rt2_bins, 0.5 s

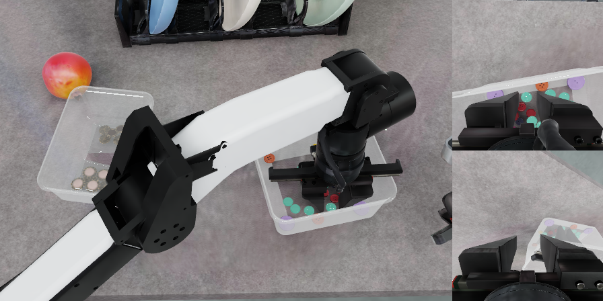R 185 -269 113, 41 22 -89, -47 88 0, 30. L 240 -136 16, -12 -2 -99, -2 100 -1, 23. Camera -116 -11 717, 54 3 -84, 0 -100 -3

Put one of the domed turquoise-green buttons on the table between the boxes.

0 128 128 128 128 128 128 175 128 128 125 128 127 128 241
